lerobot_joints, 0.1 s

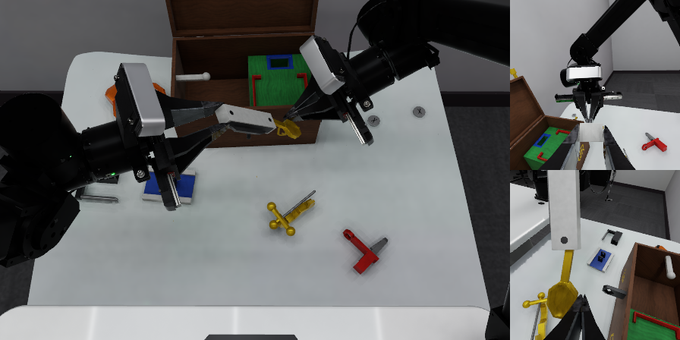R joints 14 121 86 -63 -65 -104, 328 -64 172, -28 87 -41, 94 33 8, 0. L joints -25 82 26 57 45 8, 272 33 266, 31 -95 -1, -95 -31 -11, 22. Camera 5 2 691, 43 -2 -90, -5 -100 0
{"right_j1.pos": 14.5, "right_j2.pos": 120.5, "right_j3.pos": 86.4, "right_j4.pos": -62.7, "right_j5.pos": -65.3, "right_j6.pos": -104.2, "right_grip.pos": 0, "left_j1.pos": -24.7, "left_j2.pos": 81.8, "left_j3.pos": 25.9, "left_j4.pos": 56.8, "left_j5.pos": 45.4, "left_j6.pos": 8.2, "left_grip.pos": 25}

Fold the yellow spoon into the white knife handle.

{"right_j1.pos": 14.5, "right_j2.pos": 115.6, "right_j3.pos": 78.7, "right_j4.pos": -60.2, "right_j5.pos": -64.8, "right_j6.pos": -105.2, "right_grip.pos": 0, "left_j1.pos": -24.8, "left_j2.pos": 81.7, "left_j3.pos": 25.6, "left_j4.pos": 57.0, "left_j5.pos": 44.1, "left_j6.pos": 8.2, "left_grip.pos": 12}
